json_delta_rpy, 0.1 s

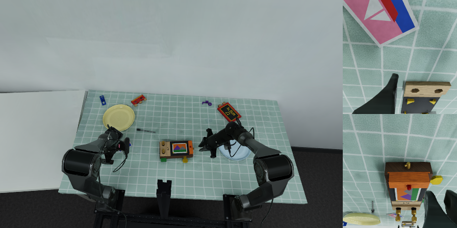R 247 -124 96, -5 49 -87, -99 -11 0, 16. L 203 345 46, -4 33 -94, -100 -8 1, 90. Camera -141 30 1025, 53 1 -85, 6 -100 3

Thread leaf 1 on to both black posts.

{"left": {"position": {"x": -1.5, "y": 7.5, "z": 0.4}, "rotation": {"roll": 1.6, "pitch": 0.2, "yaw": -0.4}}}
